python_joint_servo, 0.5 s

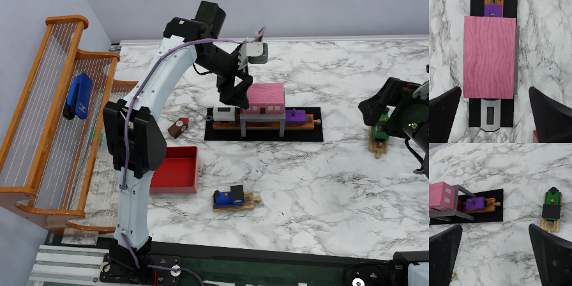R joints 5 52 48 -18 -6 20, 318 -242 233, 89 20 -40, 4 -93 -36, 85. L joints -21 127 128 -71 44 59, 422 48 170, 0 -73 -68, -100 -3 4, 85. Camera -128 5 865, 49 14 -86, 8 -99 -12
right.servo_j([0.089, 0.906, 0.836, -0.317, -0.107, 0.349])
right.gripper.move(0.085)
left.servo_j([-0.360, 2.219, 2.237, -1.234, 0.760, 1.035])
left.gripper.move(0.085)

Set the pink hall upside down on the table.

left.servo_j([-0.357, 2.222, 2.254, -1.206, 0.799, 1.043])
